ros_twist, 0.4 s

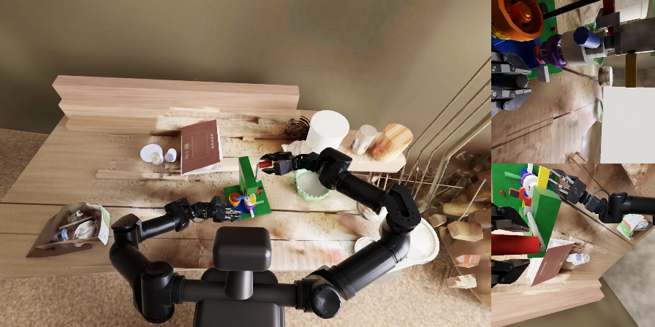R 506 -83 363, 29 75 -59, 74 22 64, 40. L 400 28 57, 8 -92 -38, -100 -8 0, 22. Camera -110 -7 1276, 56 0 -83, 4 -100 2

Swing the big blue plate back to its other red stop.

right_twist: {linear: {x: 0.000, y: 0.000, z: 0.000}, angular: {x: 0.00, y: 0.00, z: 0.00}}
right_gripper: {position: 0.040}
left_twist: {linear: {x: 0.004, y: 0.013, z: 0.000}, angular: {x: -0.01, y: 0.01, z: -0.07}}
left_gripper: {position: 0.011}
